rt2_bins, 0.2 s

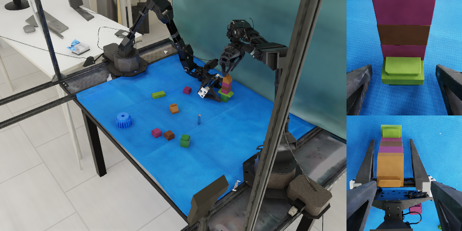R 200 -46 167, -5 4 -100, -96 -27 3, 56. L 211 -22 17, 24 -87 -43, -96 -27 0, 64. Camera -711 -804 891, 48 60 -64, 78 -63 0

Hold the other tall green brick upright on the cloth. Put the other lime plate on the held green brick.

0 112 124 133 120 125 141 55 127 132 130 127 128 128 25
